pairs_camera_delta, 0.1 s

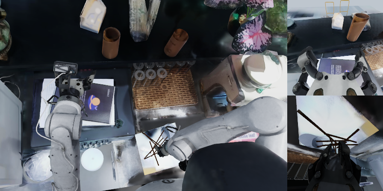R 85 252 1046, -25 28 93, -69 62 -38, 20. L -251 -100 832, -2 -80 60, 98 9 15, 120. Camera 1072, 20 -35 -92

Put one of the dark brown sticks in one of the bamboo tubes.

R: position x=-2 y=+5 z=+11
